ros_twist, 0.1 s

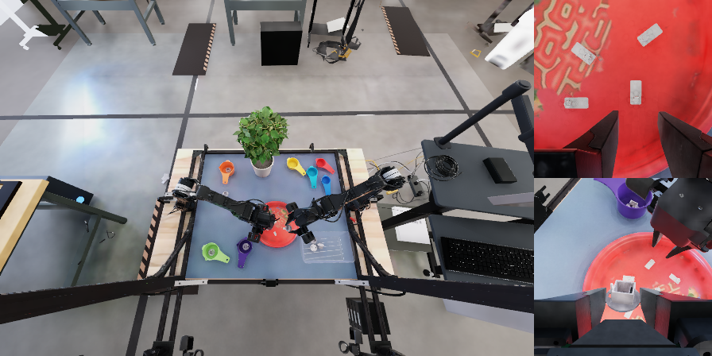R -140 -84 141, -21 58 -79, 89 44 8, 32. L -115 40 55, -8 -29 -95, -96 27 0, 26. Camera -301 19 1035, 43 0 -90, 0 -100 0

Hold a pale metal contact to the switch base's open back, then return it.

right_twist: {linear: {x: 0.000, y: 0.000, z: 0.000}, angular: {x: 0.00, y: 0.00, z: 0.00}}
right_gripper: {position: 0.000}
left_twist: {linear: {x: -0.008, y: -0.020, z: -0.056}, angular: {x: 0.00, y: 0.00, z: 0.00}}
left_gripper: {position: 0.020}
